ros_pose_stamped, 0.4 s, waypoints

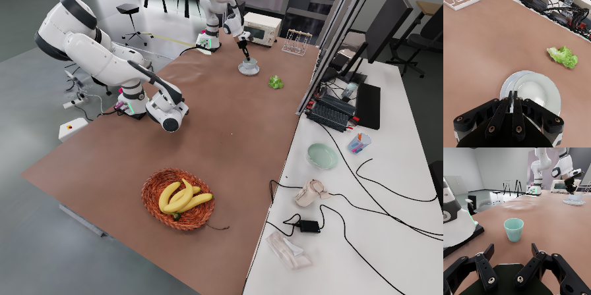R 271 -480 92, -49 73 -47, 83 56 1, 89. L 433 373 77, 50 14 -85, 52 -84 17, 7. Camera 866 -1153 875, -22 55 -80, 90 44 5
right_pose: {position: {x: 0.2712, y: -0.4804, z: 0.0919}, orientation: {x: -0.401, y: -0.758, z: -0.244, w: 0.453}}
right_gripper: {position: 0.0892}
left_pose: {position: {x: 0.4330, y: 0.3732, z: 0.0768}, orientation: {x: 0.920, y: 0.284, z: 0.269, w: 0.008}}
left_gripper: {position: 0.0065}

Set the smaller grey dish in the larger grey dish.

right_pose: {position: {x: 0.2451, y: -0.4436, z: 0.0673}, orientation: {x: -0.401, y: -0.758, z: -0.244, w: 0.452}}
left_pose: {position: {x: 0.4387, y: 0.3574, z: 0.0565}, orientation: {x: 0.920, y: 0.284, z: 0.269, w: 0.008}}
left_gripper: {position: 0.0000}
